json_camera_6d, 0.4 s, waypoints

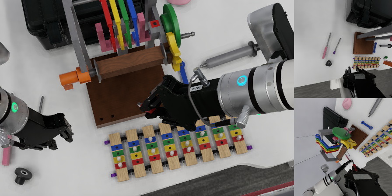R 7 16 599, -74 15 66, 54 71 45, 10. L -158 74 708, 30 34 89, 89 -44 -14, 28. Camera 822, 0 -34 -94
{"right": {"position": [0.007, 0.016, 0.599], "rotation": [0.403, -0.688, 0.603, 0.544, 0.710, 0.447], "gripper": 0.010}, "left": {"position": [-0.158, 0.074, 0.708], "rotation": [-0.341, -0.834, 0.435, 0.889, -0.436, -0.139], "gripper": 0.028}}

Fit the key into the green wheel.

{"right": {"position": [0.017, -0.065, 0.567], "rotation": [0.658, -0.382, 0.649, 0.480, 0.877, 0.029], "gripper": 0.000}, "left": {"position": [-0.221, 0.085, 0.763], "rotation": [-0.019, -0.975, 0.220, 0.997, -0.035, -0.071], "gripper": 0.029}}
